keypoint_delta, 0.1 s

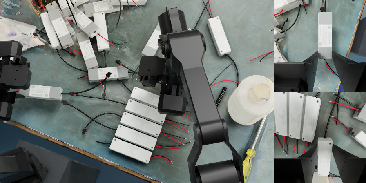R 89 939 239, -1 100 -5, 14 5 99, 27. L -287 937 228, 33 94 -4, -8 -2 -100, 27. Camera 997, 0 97 23, 100 0 0

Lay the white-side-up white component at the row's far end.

R483497502481501520486499497 L523473501507502529482502513
